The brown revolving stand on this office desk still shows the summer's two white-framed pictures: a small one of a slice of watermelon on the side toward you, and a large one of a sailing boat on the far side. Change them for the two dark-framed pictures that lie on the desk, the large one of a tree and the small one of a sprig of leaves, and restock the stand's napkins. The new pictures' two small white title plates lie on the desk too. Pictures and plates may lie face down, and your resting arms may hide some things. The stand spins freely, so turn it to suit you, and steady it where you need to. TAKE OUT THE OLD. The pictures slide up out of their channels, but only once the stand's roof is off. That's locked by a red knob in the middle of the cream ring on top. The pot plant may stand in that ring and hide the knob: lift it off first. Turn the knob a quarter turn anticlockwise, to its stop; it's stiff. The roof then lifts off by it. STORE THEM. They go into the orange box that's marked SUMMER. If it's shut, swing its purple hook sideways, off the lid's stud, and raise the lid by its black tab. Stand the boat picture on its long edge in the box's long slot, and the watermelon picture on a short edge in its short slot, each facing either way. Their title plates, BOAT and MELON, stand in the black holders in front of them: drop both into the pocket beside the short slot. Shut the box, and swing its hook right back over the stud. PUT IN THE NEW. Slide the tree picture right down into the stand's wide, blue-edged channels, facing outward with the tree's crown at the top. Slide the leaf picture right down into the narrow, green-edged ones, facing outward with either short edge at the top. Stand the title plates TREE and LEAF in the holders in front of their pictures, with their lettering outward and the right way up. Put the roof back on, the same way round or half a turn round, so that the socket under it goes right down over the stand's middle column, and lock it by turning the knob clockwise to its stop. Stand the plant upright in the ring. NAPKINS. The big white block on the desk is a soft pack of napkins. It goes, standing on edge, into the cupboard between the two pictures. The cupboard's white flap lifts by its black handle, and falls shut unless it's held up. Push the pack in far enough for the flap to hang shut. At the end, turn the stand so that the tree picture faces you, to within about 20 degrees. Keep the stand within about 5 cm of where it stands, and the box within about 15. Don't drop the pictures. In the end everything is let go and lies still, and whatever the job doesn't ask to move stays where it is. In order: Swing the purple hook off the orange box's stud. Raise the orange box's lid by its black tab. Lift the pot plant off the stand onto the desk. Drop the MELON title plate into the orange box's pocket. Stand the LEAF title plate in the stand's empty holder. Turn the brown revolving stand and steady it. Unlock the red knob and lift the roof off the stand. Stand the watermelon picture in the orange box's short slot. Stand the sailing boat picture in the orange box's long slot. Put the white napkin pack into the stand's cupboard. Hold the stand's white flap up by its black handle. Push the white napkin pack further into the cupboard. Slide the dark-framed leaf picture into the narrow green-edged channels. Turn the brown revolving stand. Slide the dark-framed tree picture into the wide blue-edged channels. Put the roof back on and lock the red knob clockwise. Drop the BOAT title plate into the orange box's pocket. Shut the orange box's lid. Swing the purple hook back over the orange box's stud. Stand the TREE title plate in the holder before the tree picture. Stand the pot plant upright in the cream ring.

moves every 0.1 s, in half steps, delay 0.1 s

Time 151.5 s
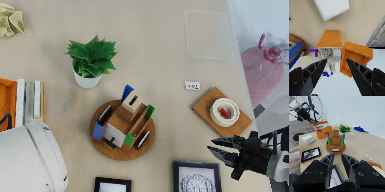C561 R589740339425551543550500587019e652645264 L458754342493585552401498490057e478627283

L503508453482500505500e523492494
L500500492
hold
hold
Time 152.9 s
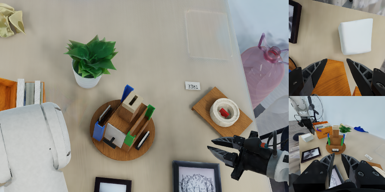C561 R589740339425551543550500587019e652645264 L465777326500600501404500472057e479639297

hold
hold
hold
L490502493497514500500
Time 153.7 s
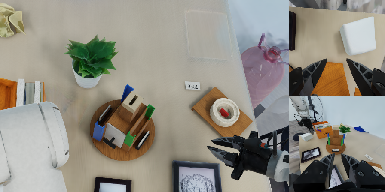C561 R589740339425551543550500587019e652645264 L463778324500600497401499485057e478640298

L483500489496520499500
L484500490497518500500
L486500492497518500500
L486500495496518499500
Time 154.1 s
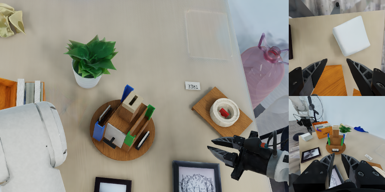C561 R589740339425551543550500587019e652645264 L460778322499600494400499501057e477641298

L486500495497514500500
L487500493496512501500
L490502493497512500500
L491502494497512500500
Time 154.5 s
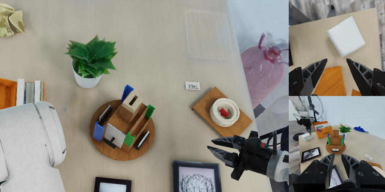C561 R589740339425551543550500587019e652645264 L458778320498600491401499512057e476641298

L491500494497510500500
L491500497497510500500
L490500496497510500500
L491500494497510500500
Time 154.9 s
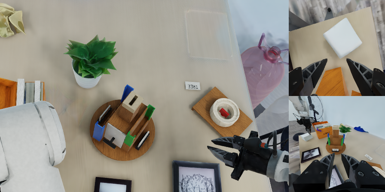C561 R589740339425551543550500587019e652645264 L456778319497599489402499520057e476642299

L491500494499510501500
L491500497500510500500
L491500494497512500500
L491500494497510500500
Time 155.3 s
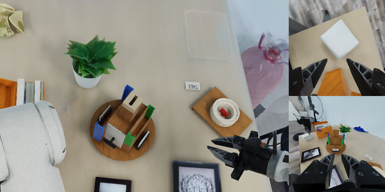C561 R589740339425551543550500587019e652645264 L455778319496599488403499526057e476642299

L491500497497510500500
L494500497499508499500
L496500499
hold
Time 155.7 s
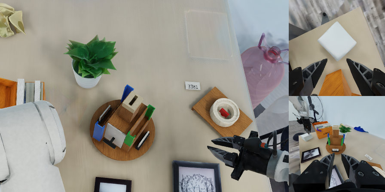C561 R589740339425551543550500587019e652645264 L453778318496599487406500533057e476642299

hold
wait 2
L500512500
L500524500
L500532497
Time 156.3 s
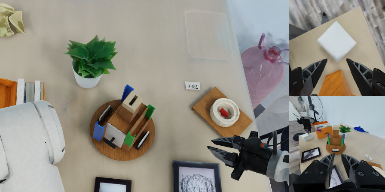C561 R589740339425551543550500587019e652645264 L453779318496599487406500533057e476643300

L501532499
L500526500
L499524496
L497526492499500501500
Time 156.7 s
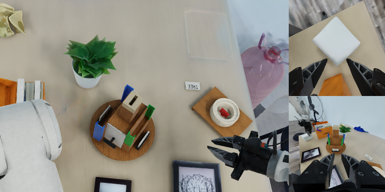C561 R589740339425551543550500587019e652645264 L453785317496599487406500533057e474648302

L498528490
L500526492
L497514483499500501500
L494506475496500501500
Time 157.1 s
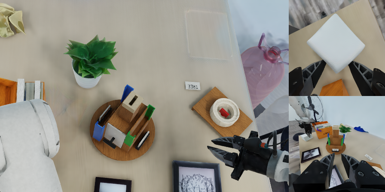C561 R589740339425551543550500587019e652645264 L452789315495599486406500534057e473651304

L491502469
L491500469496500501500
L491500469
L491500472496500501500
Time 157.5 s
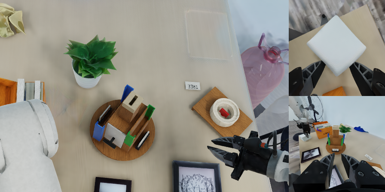C561 R589740339425551543550500587019e652645264 L451790310494599484406500534057e473651304

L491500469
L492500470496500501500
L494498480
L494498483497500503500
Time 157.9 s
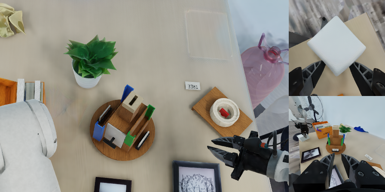C561 R589740339425551543550500587019e652645264 L449790304494598481406500534057e472651304

L494500480
L494500480497500500500
L494500480
L494500483497498503500
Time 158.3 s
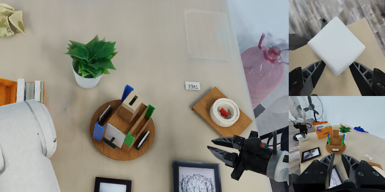C561 R589740339425551543550500587019e652645264 L448790301493598480406500534057e472651303

L494500483
L497500486
L497500486497500500500
L497500489
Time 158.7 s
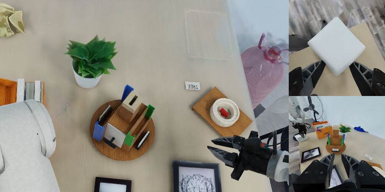C561 R589740339425551543550500587019e652645264 L447790298492597479406500533057e472651303

L497500489
L497500489
L497500489
L497500489499500501500
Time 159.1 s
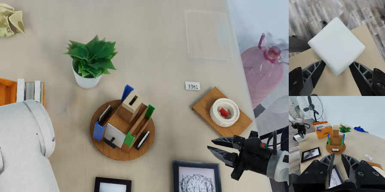C561 R589740339425551543550500587019e652645264 L447790297492597478406500533057e471651303

L497500489
L496500490
L496500490497500500500
L497500489
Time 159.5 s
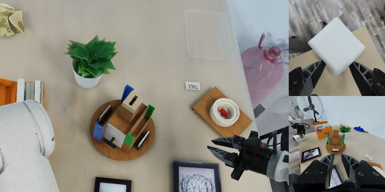C561 R589740339425551543550500587019e652645264 L446790295492597477406500533057e471651303

L497500489
L497500489
L497500492499500501500
L500500494
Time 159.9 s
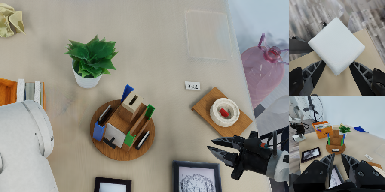C561 R589740339425551543550500587019e652645264 L446790293492597476406500533057e471651303

L500500497
hold
hold
hold
L501492504499500501521
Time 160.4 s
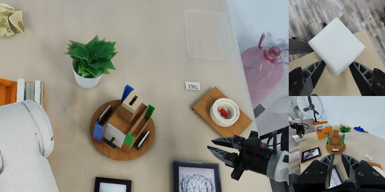C561 R589740339425551543550500587019e652645264 L445790293492597476406500533057e471651303

L504484513500500500521
L506444511503498497512
L503410503504496499500
L498430493515486495500
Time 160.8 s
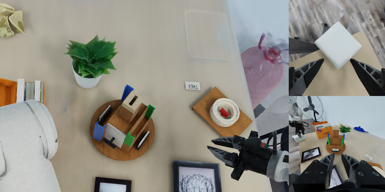C561 R589740339425551543550500587019e652645264 L446783293493597476405501532078e472646300

L503468486524476490500
L507490473524472487500
L507494476525472488500
L507494476525470488500
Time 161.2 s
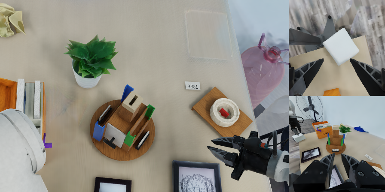C561 R589740339425551543550500587019e652645264 L447776290502600491402503518078e468637290

L507494476524470487500
L507494476524472487500
L508494474524472487500
L508494474524472487500
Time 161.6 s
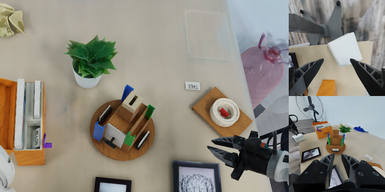C561 R589740339425551543550500587019e652645264 L448775286511599510401511499078e459635281

L508494474524472487500
L507494473524472487500
L507494473524472487500
L505496474522472488500
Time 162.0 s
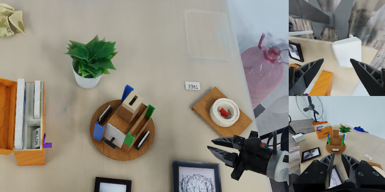C561 R589740339425551543550500587019e652645264 L450774281515594530404521483078e450636272

L507496476522472488500
L508496474524472487500
L508498474524472487500
L505500477524470487500
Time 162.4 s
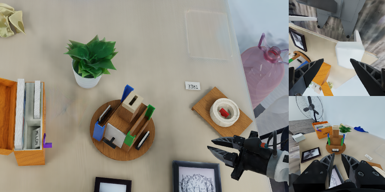C561 R589740339425551543550500587019e652645264 L451772277516586549411534470078e441642263

L502500480524470487500
L502502480524472487500
L501504482522472488500
L501506484522472488500e468554430
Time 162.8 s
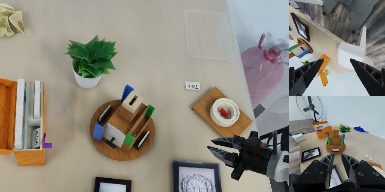C561 R589740339425551543550500587019e652645264 L452772274512576564421546461078e433650254

L503506486525474488500e472558428
L501506490525472488500
L503508489524472487500
L506510491525474488500
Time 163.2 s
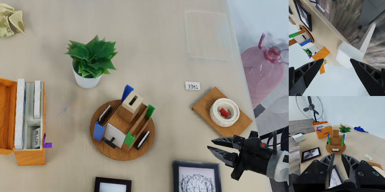C561 R589740339425551543550500587019e652645264 L452773271502561579436562454078e427664240

L504512493525474488500
L506514494524476487500
L504514496525476488500
L503514500518478487500
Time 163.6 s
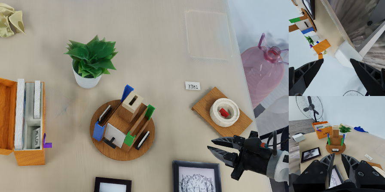C561 R589740339425551543550500587019e652645264 L452775269490546588451575455078e424679235

L506512503515486493500
L501510504521482495500e527532398
L503514506531474491500e548544352
L509526506538464484500e572566325
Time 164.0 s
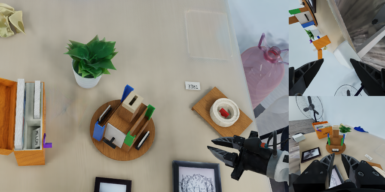C561 R589740339425551543550500587019e652645264 L450776268484540590457579457078e426686227

L523536511542458477500e592594322
L533542518543458475500e605610340
L531534519531472480500e583588397
L510518515521480490500
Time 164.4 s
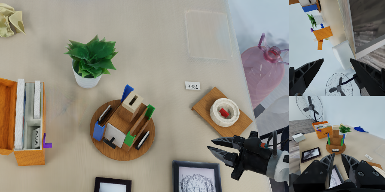C561 R589740339425551543550500587019e652645264 L451780267468525591472590466078e438695203

L497512506517482494500
L499514504515484493500
L499512504515486493500e564534456
L500510503514484494500e573532453
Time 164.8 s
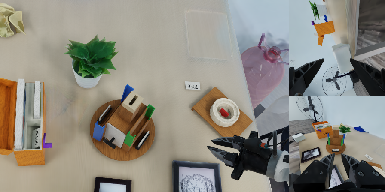C561 R589740339425551543550500587019e652645264 L452783269458516589483595475078e448705195

L493510499513482496500
L497508503513488496500
L497508503511490497500
L499510501510488496500e551524482
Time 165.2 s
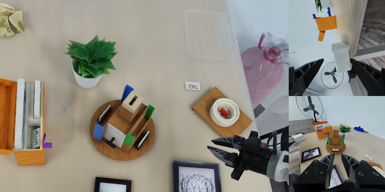C561 R589740339425551543550500587019e652645264 L452785269449509585490598483078e460711188

L499510501510488496500e558524481
L496508499510488496500
L496508501510488496500
L499508501510488496500
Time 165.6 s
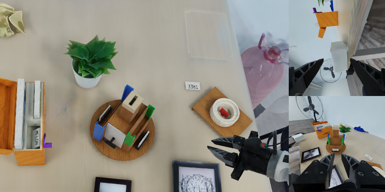C561 R589740339425551543550500587019e652645264 L452787269442505581494599490078e469716186

L500508503510490496500e548524496
L500508503510490496500e552522495
L496508499510486496500
L497508500511488497500
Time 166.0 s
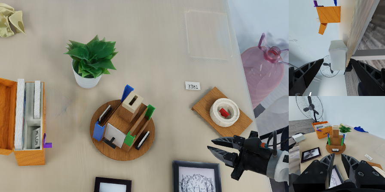C561 R589740339425551543550500587019e652645264 L452789269436502577499600496078e477720185

L499504501507494498500
hold
Le510500498
Le510500498
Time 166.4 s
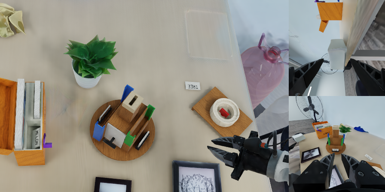C561 R589740339425551543550500587019e652645264 L452789270433500575500600500078e481723186

hold
hold
hold
L497500506
L495500511499498501500
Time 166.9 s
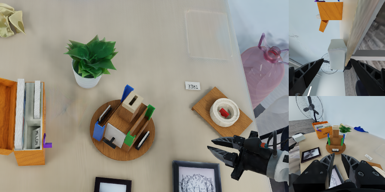C561 R589740339425551543550500587019e652645264 L451789270433500574500600500078e481723186

L493500516
L493498516
L493498513e520504500
L492498511500498500500e523504497
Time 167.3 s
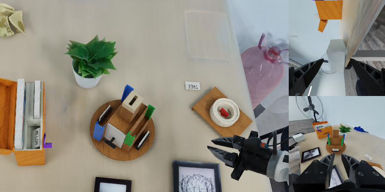C561 R589740339425551543550500587019e652645264 L450790272433500574500600500078e482724186

L492498509
L494498509
L496498510
L496498510500498500500
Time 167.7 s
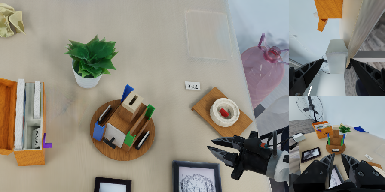C561 R589740339425551543550500587019e652645264 L449790274432500573500600499078e484724186

L495498511
L495498511
L493500510e511506503
L493498510501498501500e511506503
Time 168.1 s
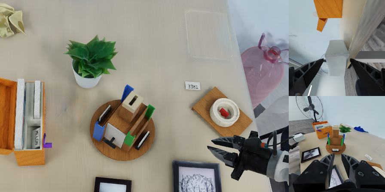C561 R589740339425551543550500587019e652645264 L448790275431501573500600499078e484725187

L494498509
L494500509
L496500504
hold
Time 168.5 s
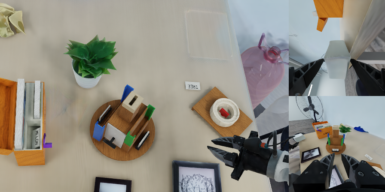C561 R589740339425551543550500587019e652645264 L447789277431500572500600500078e485726187

hold
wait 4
L500500500500498500460
L500500500500498500460
L501500501501500499460
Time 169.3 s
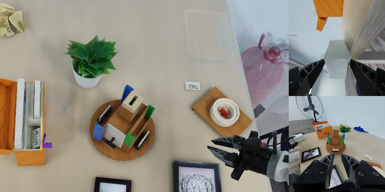C561 R589740339425551543550500587019e652645264 L447789277430500572499600500065e485726187

L501500501500500500460
L500500500500500500460
L500500500500500500460
hold
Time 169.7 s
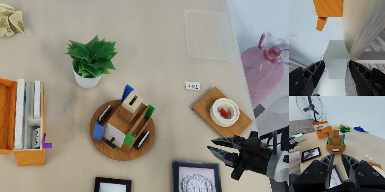C561 R589740339425551543550500587019e652645264 L447789277430500572499600500054e485726187

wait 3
L500478500
L500456500
L499444499
L500442500
L500466500
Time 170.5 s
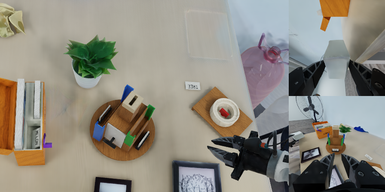C561 R589740339425551543550500587019e652645264 L447781277430500571500600500054e484721184

L499488499
L499500499
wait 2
R482514499513496493506
R463528498525492485506
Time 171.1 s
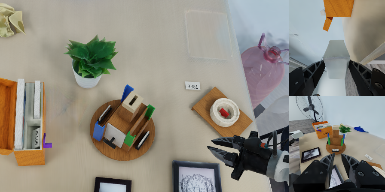C561 R589740339425551543550500587019e652645264 L447778277430500571500600500054e483719183

R449534490528488485500
R450536488527490484500
R450536488525490485500
R447534488525490485500
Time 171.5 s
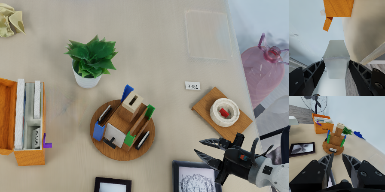C561 R582746340430551550543474587025e654650268 L447778277430500572500600500054e483719183

R448536491525492485500
R446536490527490487500
R446538490527490487500
R446540492524492487500
